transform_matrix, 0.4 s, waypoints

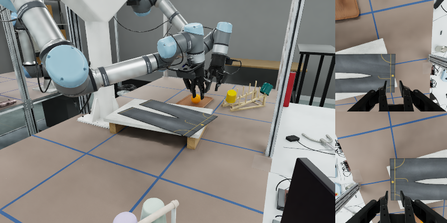R 645 -106 271, 4 23 -97, -98 20 0, 39. L 671 50 272, -5 -26 -96, 98 -19 0, 40. Camera 956 -1087 603, -40 84 -37, 90 43 1
right matrix: -0.193 -0.980 0.043 0.645 -0.952 0.197 0.235 -0.106 -0.238 0.005 -0.971 0.271; gripper: 0.039
left matrix: 0.187 0.981 -0.049 0.671 0.946 -0.193 -0.259 0.050 -0.264 0.002 -0.965 0.272; gripper: 0.040

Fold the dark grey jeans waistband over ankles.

right matrix: -0.194 -0.981 -0.003 0.654 -0.981 0.194 -0.007 -0.125 0.008 0.002 -1.000 0.130; gripper: 0.040
left matrix: 0.186 0.982 -0.016 0.691 0.980 -0.187 -0.066 0.069 -0.068 -0.004 -0.998 0.130
